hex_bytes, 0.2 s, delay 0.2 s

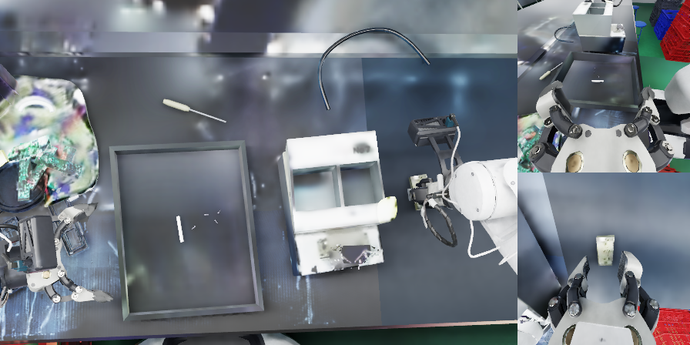R 377 925 161, -3 99 16, 99 0 16, 53. L -152 826 49, 94 26 21, 22 0 -98, 120. Camera 958, 8 98 20, 100 -9 0

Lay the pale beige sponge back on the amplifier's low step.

7ED7FE86280280A7FCA0B800800800800800800000
